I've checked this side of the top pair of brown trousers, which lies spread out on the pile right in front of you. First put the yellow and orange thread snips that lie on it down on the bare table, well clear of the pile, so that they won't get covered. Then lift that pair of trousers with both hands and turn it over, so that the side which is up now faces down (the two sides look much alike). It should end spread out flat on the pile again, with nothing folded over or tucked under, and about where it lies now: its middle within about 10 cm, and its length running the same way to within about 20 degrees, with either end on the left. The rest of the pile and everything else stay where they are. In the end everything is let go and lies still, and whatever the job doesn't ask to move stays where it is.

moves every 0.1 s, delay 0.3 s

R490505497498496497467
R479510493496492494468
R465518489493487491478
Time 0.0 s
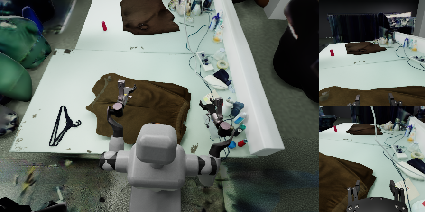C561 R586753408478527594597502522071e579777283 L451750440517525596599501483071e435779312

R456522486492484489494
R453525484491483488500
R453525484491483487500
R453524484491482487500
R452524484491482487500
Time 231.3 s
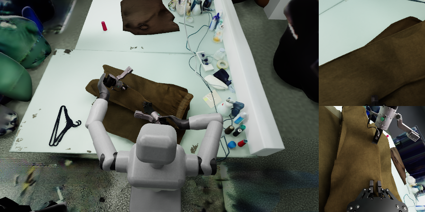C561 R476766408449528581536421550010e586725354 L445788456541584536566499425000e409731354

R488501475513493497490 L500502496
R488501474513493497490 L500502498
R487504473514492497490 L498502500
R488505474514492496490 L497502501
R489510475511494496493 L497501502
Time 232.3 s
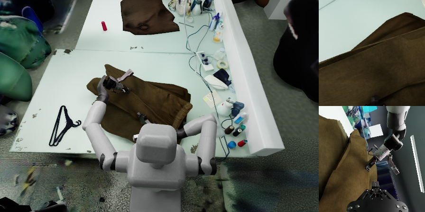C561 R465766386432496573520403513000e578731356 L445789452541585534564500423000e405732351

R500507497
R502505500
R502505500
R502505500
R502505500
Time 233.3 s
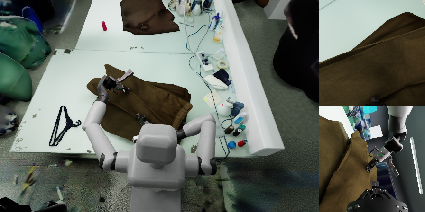C561 R465766386432496573520403513000e578731356 L445789452541585535564501423000e405732351

hold
R504497506492501502500
R507495512485501503500
R511486520477502506500
R514483525470502508500
R516478528469503510500
R517478529469503509500e533486486
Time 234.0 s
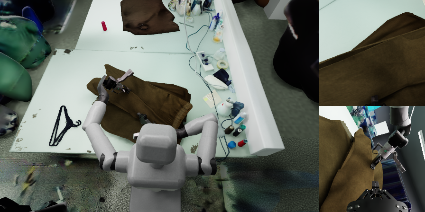C561 R468767390433511574523409534000e583728354 L445789452541585535564501423000e405732351

R516481530470504509500e526491487
R516484532470505509500
R517493537470508508500
R518497544472513508500
R518505546471514507500e491508504
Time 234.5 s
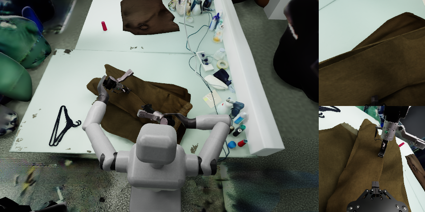C561 R474762401433541562535443574000e595721351 L445789452541585535564501423000e405732351

R515508544470513507500e484510508
R514512541470514507500
R511514537470514507500
R504525524480511506500
R498533513490509504500
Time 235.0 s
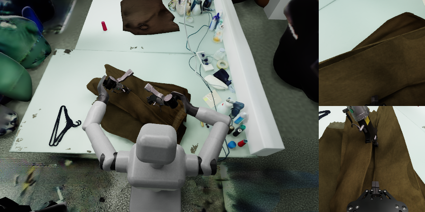C561 R483766422439566544558499581000e592723352 L445789452541585535564501423000e405732351

R492540497493506503500
R490539492495505503500
R492530491497503502500e494524494
R494522492e496519495
R494515493
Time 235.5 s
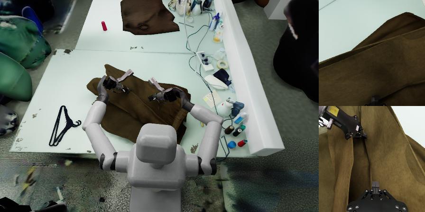C561 R482781428440570538569521569000e585729354 L445789452541585535564501423000e405732351

R493514493
R494511493
R495508493
R497504497
R498502498
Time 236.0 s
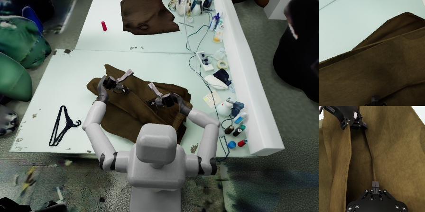C561 R480789424440571538570522568000e583735352 L445789452541585535564501423000e405732351

hold
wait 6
R494501502
R489501503
R486501504
R486502506
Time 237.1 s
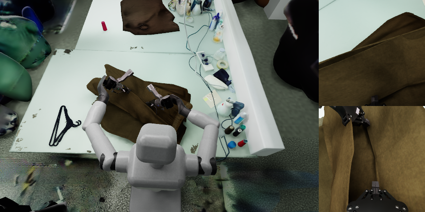C561 R479791423440571538569522569000e582737352 L445789452541585535564501423000e405732351

R490503505
R493504502
R497503501
R498503500
hold
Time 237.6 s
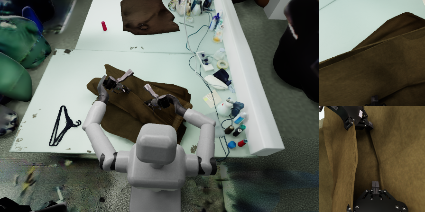C561 R473793425440571538569522569000e577737354 L445789452541585535564501423000e405732351

hold
hold
hold
hold
R500502500
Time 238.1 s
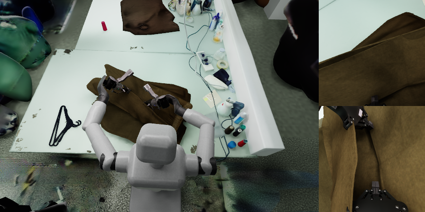C561 R473794425440571538569522569000e576737354 L445789452541585535564500423000e405732351

R500505500
R500504500
R500502499
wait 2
R500502500
R500505500
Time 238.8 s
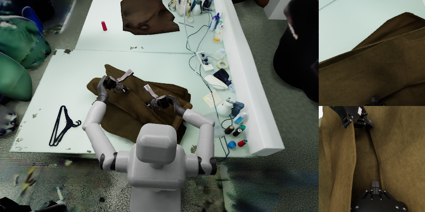C561 R473795425440571538569522569000e576738354 L445789452541585535564500423000e405732351

R500504500
R500502500
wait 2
R501503500
R501506500
R501505499
R501504499
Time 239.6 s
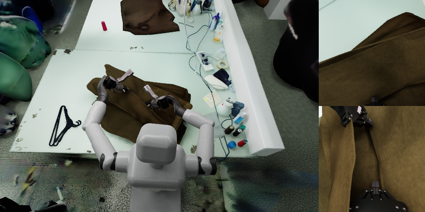C561 R472796425440570538569522569000e576738353 L445789452541585535564500423000e405732351

R501504499
R501504499
R501503498
R501503498
R501503499
R501503499
R501503499
R501502499
R501502499
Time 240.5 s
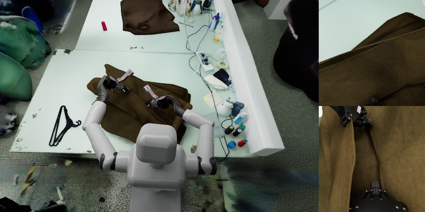C561 R472796425440570538569522569000e576738353 L446789452541585534564500423000e405732351

hold
hold
R501504499
R501506499
R501505500
R501504499
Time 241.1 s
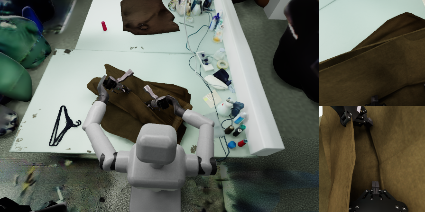C561 R472797425440570538569522569000e576739353 L446789452541585534564500423000e405732351

R501504499
R501504499
R501504499
R501503499
R501503499
